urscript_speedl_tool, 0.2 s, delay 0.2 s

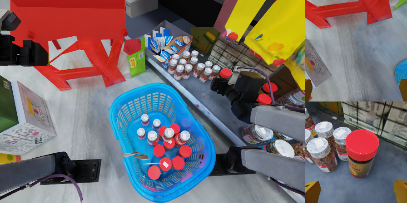R 357 464 370, 23 47 85, 97 -1 -25, 79. L -355 259 275, -2 88 47, 100 1 3, 93. Camera 694, 2 87 49, 100 -2 0

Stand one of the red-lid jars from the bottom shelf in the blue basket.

speedl(in_tool([0.003, 0.000, 0.000, -0.01, 0.01, -0.03]), a=5) # right
rq_move(36) # right
speedl(in_tool([0.000, 0.000, 0.000, 0.00, 0.00, 0.00]), a=5) # left
rq_move(0) # left
